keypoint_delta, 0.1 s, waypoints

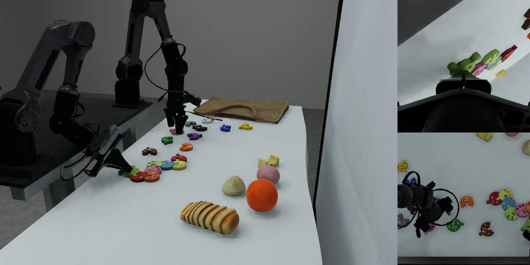R -208 435 898, 79 62 1, 42 -55 72, 0. L -88 417 1208, -5 100 0, -42 -2 91, 74. Camera 459, 0 34 94, 100 0 0

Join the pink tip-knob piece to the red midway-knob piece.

R500501502495505496496506496 L491498550471501458548498541
